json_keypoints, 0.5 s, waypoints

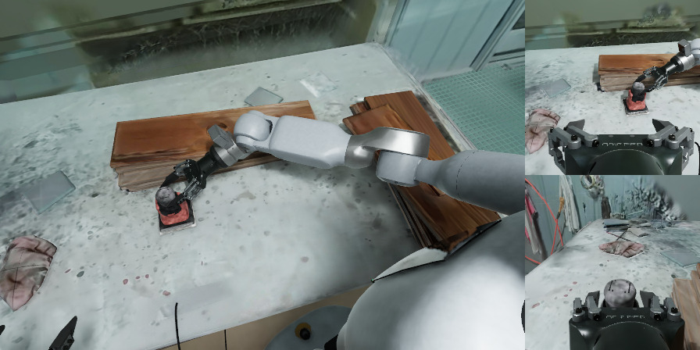R 562 231 123, 5 91 -41, 100 -6 0, 63. L 304 451 336, 75 -33 -58, -40 -92 1, 102. Camera 88 196 809, 49 -27 -83, -50 -87 -1
{"right": {"points": [555.6, 121.7, 171.8, 520.6, 233.4, 122.7, 603.3, 228.5, 122.5]}, "left": {"points": [214.9, 490.3, 405.6, 280.3, 394.8, 336.9, 328.5, 506.6, 335.3]}}

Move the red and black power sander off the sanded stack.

{"right": {"points": [564.4, 101.8, 255.2, 559.9, 213.3, 206.2, 601.5, 206.9, 205.9]}}
